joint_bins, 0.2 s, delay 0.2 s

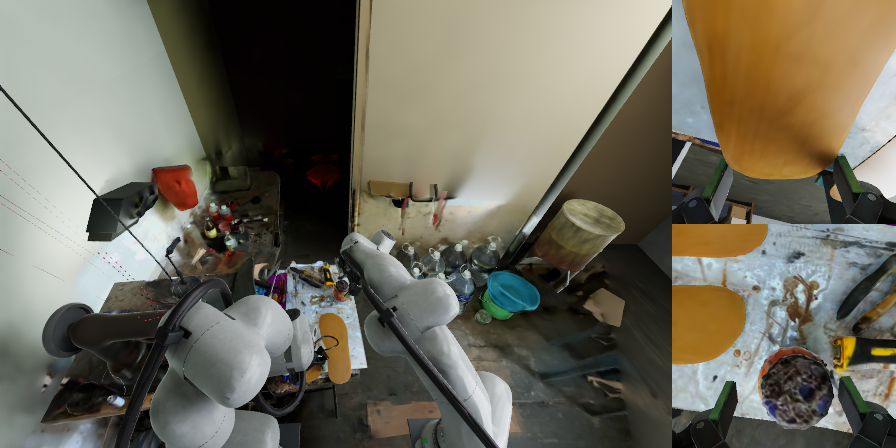R joints 56 38 -42 -108 68 117 -128, 553 -1 91, -14 51 -85, 96 27 1, 85. L joints -7 3 -29 -167 -41 158 -27, 220 124 18, -25 -16 -96, 55 -83 -1, 84. Camera -114 42 1160, 71 -2 -71, -3 -100 -1

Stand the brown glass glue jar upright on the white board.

128 128 128 128 128 128 128 254 128 128 128 128 128 128 128 229
